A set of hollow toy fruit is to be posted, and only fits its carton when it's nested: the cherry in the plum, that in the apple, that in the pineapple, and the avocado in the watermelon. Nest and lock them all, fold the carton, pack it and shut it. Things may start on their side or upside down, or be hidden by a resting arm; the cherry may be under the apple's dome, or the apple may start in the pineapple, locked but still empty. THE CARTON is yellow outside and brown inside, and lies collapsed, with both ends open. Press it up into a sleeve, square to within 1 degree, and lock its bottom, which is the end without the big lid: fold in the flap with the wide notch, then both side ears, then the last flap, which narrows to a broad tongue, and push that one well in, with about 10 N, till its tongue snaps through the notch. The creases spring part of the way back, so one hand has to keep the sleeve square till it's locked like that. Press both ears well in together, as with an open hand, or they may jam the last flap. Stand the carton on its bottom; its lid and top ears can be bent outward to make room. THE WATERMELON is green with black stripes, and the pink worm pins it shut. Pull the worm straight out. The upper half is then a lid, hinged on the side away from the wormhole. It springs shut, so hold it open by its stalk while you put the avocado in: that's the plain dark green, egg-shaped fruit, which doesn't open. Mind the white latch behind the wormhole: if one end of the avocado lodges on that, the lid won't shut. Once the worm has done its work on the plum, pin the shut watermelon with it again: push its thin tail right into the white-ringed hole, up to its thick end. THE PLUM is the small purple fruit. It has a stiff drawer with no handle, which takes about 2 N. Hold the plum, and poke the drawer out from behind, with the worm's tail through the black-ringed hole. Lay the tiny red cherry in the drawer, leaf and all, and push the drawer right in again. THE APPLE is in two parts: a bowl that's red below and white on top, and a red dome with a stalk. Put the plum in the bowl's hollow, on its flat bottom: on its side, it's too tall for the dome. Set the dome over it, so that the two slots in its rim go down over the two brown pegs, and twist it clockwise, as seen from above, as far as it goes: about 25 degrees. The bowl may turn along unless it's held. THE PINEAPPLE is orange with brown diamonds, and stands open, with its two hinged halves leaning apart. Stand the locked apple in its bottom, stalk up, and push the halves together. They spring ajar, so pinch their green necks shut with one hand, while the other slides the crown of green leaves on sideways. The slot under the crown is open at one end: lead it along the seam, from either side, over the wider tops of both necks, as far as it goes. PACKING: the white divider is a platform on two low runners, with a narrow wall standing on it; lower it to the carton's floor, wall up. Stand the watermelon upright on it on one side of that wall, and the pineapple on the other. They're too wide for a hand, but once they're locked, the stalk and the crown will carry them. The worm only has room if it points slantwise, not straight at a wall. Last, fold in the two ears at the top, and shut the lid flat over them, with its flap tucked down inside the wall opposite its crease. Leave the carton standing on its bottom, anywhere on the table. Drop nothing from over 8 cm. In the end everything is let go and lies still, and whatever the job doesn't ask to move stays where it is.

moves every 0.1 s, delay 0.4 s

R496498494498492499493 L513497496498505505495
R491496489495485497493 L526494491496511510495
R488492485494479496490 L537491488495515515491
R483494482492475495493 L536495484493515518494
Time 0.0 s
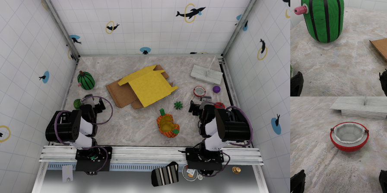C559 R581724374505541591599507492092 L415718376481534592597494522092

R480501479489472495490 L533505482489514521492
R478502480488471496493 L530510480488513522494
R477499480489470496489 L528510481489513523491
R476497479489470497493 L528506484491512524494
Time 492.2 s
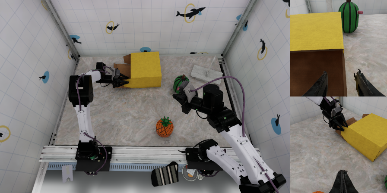C559 R531663350428539557562501578000 L470711408598517504504503400034

L500497502
L500497502
hold
hold
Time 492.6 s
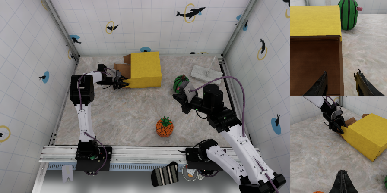C559 R531663350428539557562501578000 L470715407598517503503498400034

hold
L500500500500500500481
L500500500500500500481
L500500500500500500490
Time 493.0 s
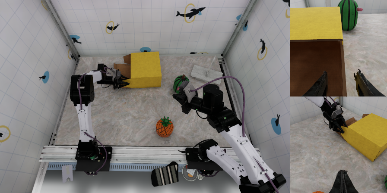C559 R531663350428539557562501578000 L470715407598517503503500400034

hold
hold
hold
L499503496498500501485
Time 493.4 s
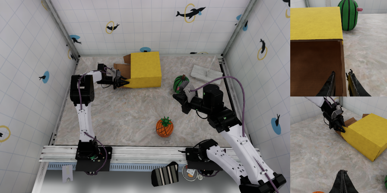C559 R531663350428539557562501578000 L470715407598517503503500400016

L499506491496500502485
L496494489497503507500
L493482488498506513500
L491473488499508518500
L490470483500510520500
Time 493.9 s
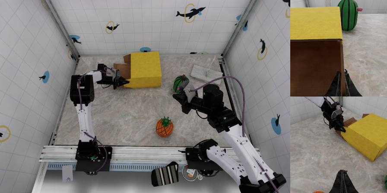C559 R531663350428539557562501578000 L470715407598517503503499400003

L491474476498510521499
L491476474498511521499
L493475475499510522499
L495470477502510522499
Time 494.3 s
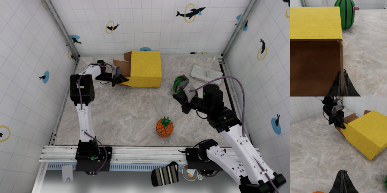C559 R531663350428539557562501578000 L469708407596527498498500400002

L496470474504509523499
L496468471506508524499
L494466468508506526499
L494466469510505527499
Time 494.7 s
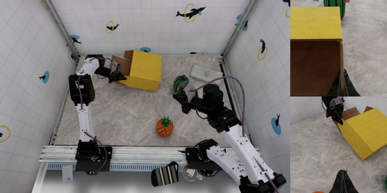C559 R531663350428539557562501578000 L468701403590543490490499401002

L495469469510503526499
L497472468510502524499
L497477467510501523499
L497480468511501522499
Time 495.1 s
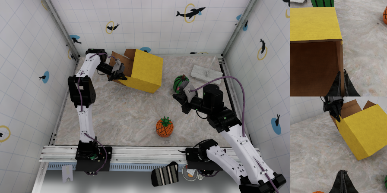C559 R531663350428539557562501578000 L469693397580559486481502402002

L497482470513500522499
L497483471515500521499
L497485472518499520499
L497486473519499519499
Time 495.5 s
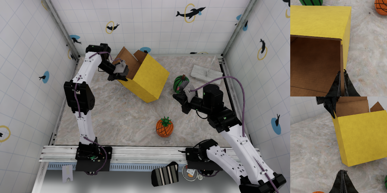C559 R531663350428539557562501578000 L471686389567573488475507404002

L496488474521498517499
L496488476523497515499
L495491476524497514499
L495491478525496514499
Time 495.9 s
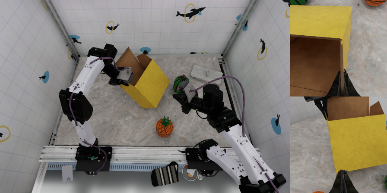C559 R531663350428539557562501578000 L475681375551586492466512407002

L494493479525496513499
L493495481525496512499
L493497482524496511499
L494498483523496511499
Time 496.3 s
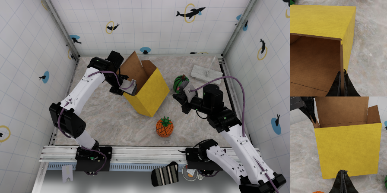C559 R531663350428539557562501578000 L477678362539592503458521412002

L495499490521494510499
L495500497519492508499
L495500502518490507499
L497501503517490507499
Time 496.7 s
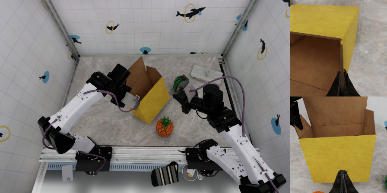C559 R531663350428539557562501578000 L479678349531594517449531420002

L497501503516490508499
L498502504516490507499
L502501506517490506499
L506501507517491504499
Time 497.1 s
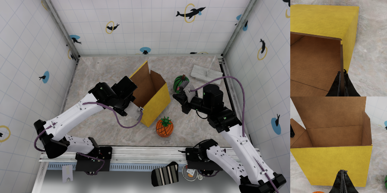C559 R531663350428539557562501578000 L482679342525593526444536426002

L503500511514491502499
L498499514516491497499
L496498515518491492499
L494498514521491489499
